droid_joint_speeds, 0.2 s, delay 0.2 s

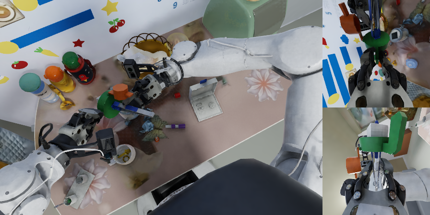R joints 24 -51 -48 -89 121 -18 66, 399 -18 354, -12 99 7, -38 2 -92, 21. L joints 7 -25 -21 -126 71 -40 -15, 419 72 372, 45 -69 -57, -51 32 -80, 8. Camera 213 -20 914, 22 -14 -97, -54 -84 0

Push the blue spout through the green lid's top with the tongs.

[0.18, 0.24, -0.11, -0.33, -0.12, -0.02, -0.08, 0.84, 0.00, 0.00, 0.00, 0.00, 0.00, 0.00, 0.00, 1.00]
